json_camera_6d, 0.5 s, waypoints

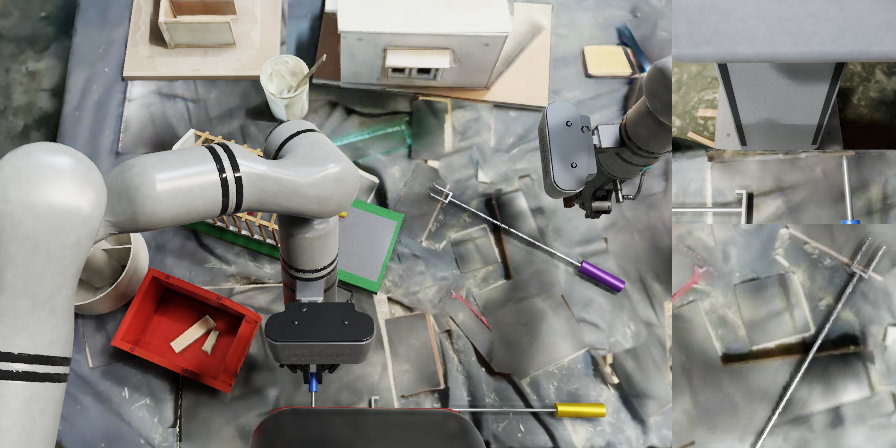R 324 -40 817, 4 26 96, -3 -96 26, 8. L -28 181 749, -1 73 69, -100 0 -1, 10. Camera 853, -1 -32 -95
{"right": {"position": [0.324, -0.040, 0.817], "rotation": [-0.999, 0.041, 0.028, -0.033, -0.965, 0.262], "gripper": 0.008}, "left": {"position": [-0.028, 0.181, 0.749], "rotation": [0.005, 0.685, -0.728, -1.000, -0.002, -0.008], "gripper": 0.010}}

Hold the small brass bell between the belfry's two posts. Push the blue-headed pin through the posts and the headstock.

{"right": {"position": [0.255, -0.034, 0.793], "rotation": [-0.949, -0.142, -0.280, 0.079, -0.971, 0.225], "gripper": 0.000}, "left": {"position": [-0.033, 0.183, 0.718], "rotation": [0.277, 0.471, -0.837, -0.954, 0.235, -0.184], "gripper": 0.000}}
